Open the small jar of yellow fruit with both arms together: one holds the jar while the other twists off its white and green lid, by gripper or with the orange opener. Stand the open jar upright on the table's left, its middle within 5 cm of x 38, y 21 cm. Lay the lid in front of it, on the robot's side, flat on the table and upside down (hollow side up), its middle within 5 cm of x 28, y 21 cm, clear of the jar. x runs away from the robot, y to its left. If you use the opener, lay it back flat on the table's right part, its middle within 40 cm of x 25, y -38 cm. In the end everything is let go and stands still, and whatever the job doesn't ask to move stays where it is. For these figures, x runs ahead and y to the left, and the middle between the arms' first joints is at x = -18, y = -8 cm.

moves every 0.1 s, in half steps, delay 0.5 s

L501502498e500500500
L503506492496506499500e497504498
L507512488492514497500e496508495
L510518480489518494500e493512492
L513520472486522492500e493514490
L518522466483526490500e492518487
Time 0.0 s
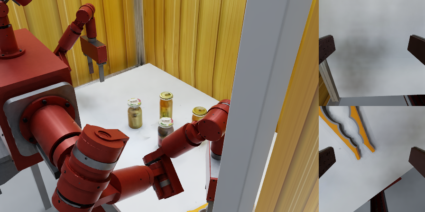C535 R534675385497600498488498401094e497649399 L427672559499600499561499421094e388647551

L522526461482530487500e491520486
L524526458482532484500e489522484
L525524454479534482500e489524482
L526524449477536478500e488526479
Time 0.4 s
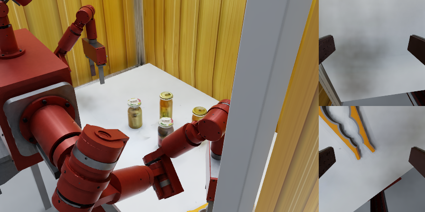C535 R534675385497600498488498401094e497649399 L429675556503600493552492415094e387649550

L527520448478536473500e484528478
L528516446478536469500e482528477
L530514447481534466500e482528474
L531510448480532463500e483528472
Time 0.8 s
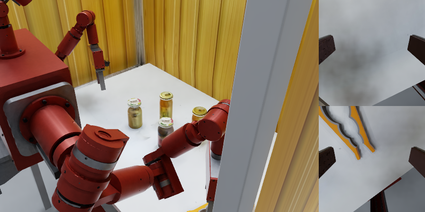C535 R534675385497600498488498401094e497649399 L435679548511597478528475407094e385653546

L530504450482530461500e483526472
L529500454483526460500e480526473
L527496460485522456500e479526472
L528494466488518456500e480524470
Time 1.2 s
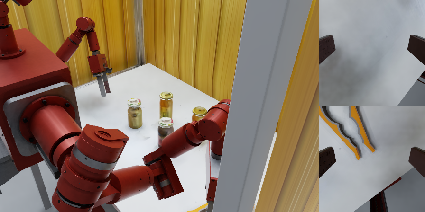C535 R534675385497600498488498401094e497649399 L441683537523588458493458409094e383659541

L527492470490514457500e482522471
L524488478493510457500e480520473
L520486483494508458500e480518473
L518486489495504461500e482516474
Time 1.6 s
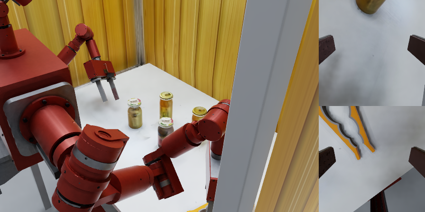C535 R534675385497600498488498401094e497649399 L448683527537572441459456420094e379665535

L518488496496502462500e484514475
L516488499498500466500e484512478
L512488501499496472500e484512478
L509490504501496476500e486510479
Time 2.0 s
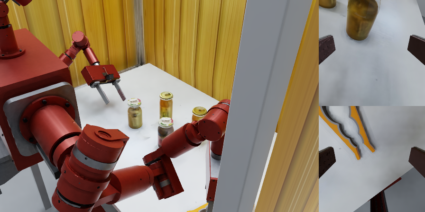C535 R534675385497600498488498401094e497649399 L454681521552553433437470428094e375669529

L506494505501496478500e489508484
L505494504500496483500e490506487
L503496502498498489500e492504491
Le495502496
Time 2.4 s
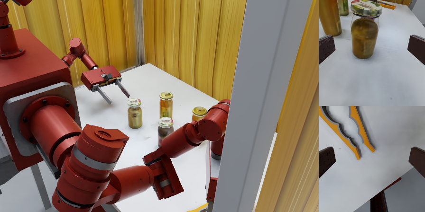C535 R534675385497600498488498401094e497649399 L458678521564536431430488429094e372672524

Le497502498
hold
hold
hold
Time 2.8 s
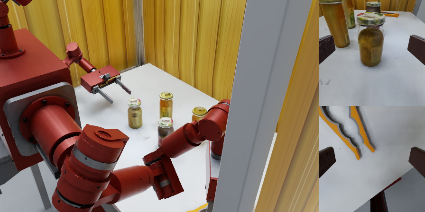C535 R534675385497600498488498401094e497649399 L460676522570526434431499427094e370674520

hold
R497498510503494500486 L505504496
R496498519506490499486 L509506492
R494498521507488498495 L512508487501498498500
R493498522507488498500 L515510486
R493498522506488499500 L515512486
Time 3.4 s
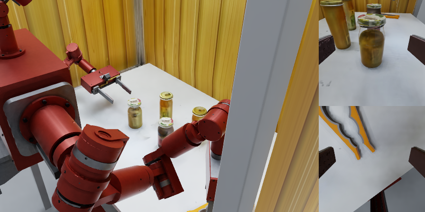C535 R534675385497600498488498401094e497649399 L460676522571525434432500427094e370674520

R493496522506488499500 L515512486
R493496522506488499500 L516510485
R493496522507488498500 L515510484
R493498522507488498500 L515512484
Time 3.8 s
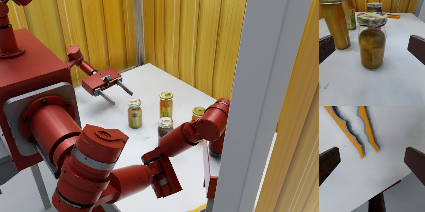C535 R533674388498600502495502400081e496649400 L462677520571524434432500427094e370675518

R493498522506486499500 L516512485
R494496521506486499500 L516510485
R493496520506488499500e499506494 L515510486
R492498521507488498500e498508493 L515512486
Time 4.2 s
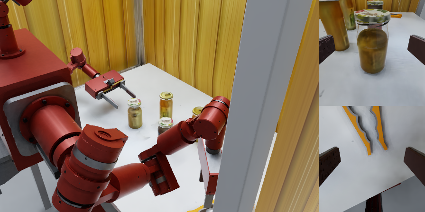C535 R532674393499600506504506400081e494648401 L465679517571524434432501426094e372675515

R494498521505488496500 L515512484
R493498522506488499500 L515510484
R493498522506488499500 L516510485
R494496521507488498500 L515512486e493502502
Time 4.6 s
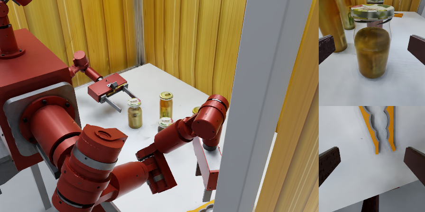C535 R530673398499599511514511402081e492648402 L469682514571524434432501426094e373675513

R493496522507488498500e501506496 L515510486e491502506
R493498522506488499500e502508494 L512508487
R494498521506488499500 L512506487
R494496521507488498500 L511506488
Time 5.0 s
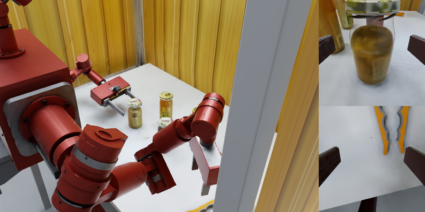C535 R529672403499599515523515404081e491648402 L472684511571524434432501426094e375675511

R493496522507488498500 L509504492
R493498522506488499500 L505502496500500500460e490502510
R493498522506488499500e503508492 L501500498500500500460e486502515
R493496522506488499500e506510489 L500500500500500500460
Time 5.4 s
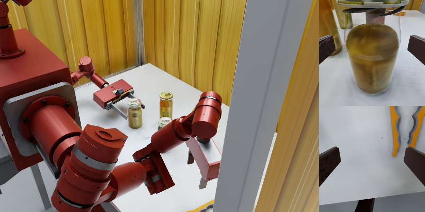C535 R527671408499598520532519407081e490649402 L475686508571524434432501426094e374676510

R496496519505488496500 L500500500500500500460
R494498521505488496500 L500500500500500500460
R492498521506488499500 L500500500500500500460
R496498512503492500500e507508490
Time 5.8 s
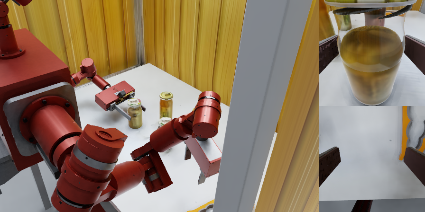C535 R526671413498597525541523412081e489649403 L477686505571524434432501427071e374676510

R497498510503494500500e512510487
R498498513504492498500 Le489500512
R496498512504492498500 Le489500512
R496500512503492500500 L500496500
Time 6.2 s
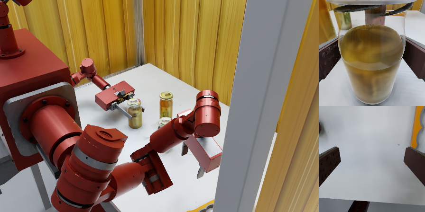C535 R525670417497596528549526417081e489649402 L477687506571524434432501427064e374676511

R496498512503492500500 L500490500
R496498512504494498500e510510487 L500490500
R497500510503496500500e512512484 L500492500
R500490503503492500500 L500486500
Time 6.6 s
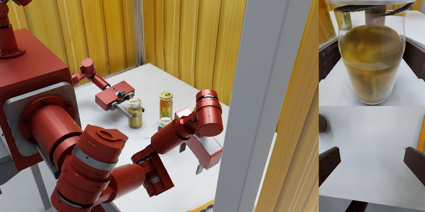C535 R524669420496595531554528420081e489650401 L477687506571524434432501427064e373676512

R500478500506488499500 L501480498
R500476500507488498500 L501478498
R502476501507488498500 L500480500
R500486500503494500500 L500488500
